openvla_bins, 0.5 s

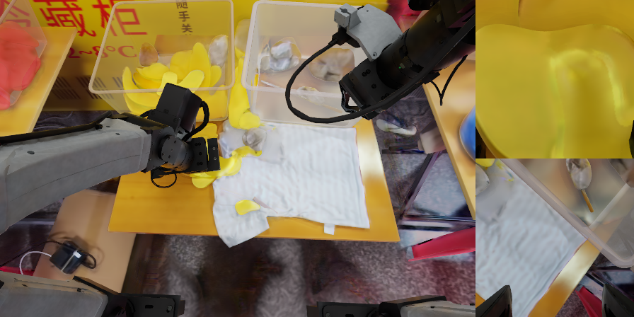R 199 -103 420, -3 12 99, 81 -58 9, 64. L -104 8 601, 9 13 99, 99 -13 -7, 97. Camera 551, -2 -45 -89

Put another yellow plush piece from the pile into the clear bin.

128 128 128 128 128 128 168 128 125 130 128 129 128 240
